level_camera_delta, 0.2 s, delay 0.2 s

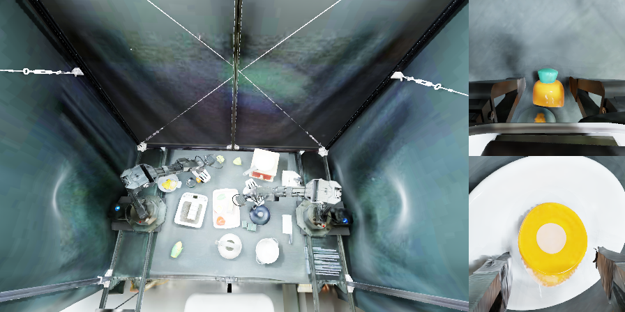R 138 1216 354, -8 96 26, -44 -26 86, 44. L -176 1225 446, 4 100 7, 73 2 -68, 51. Camera 1238, 2 90 44, 100 -2 0

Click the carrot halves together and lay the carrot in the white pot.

R504500498500499499483 L501496499501500499483
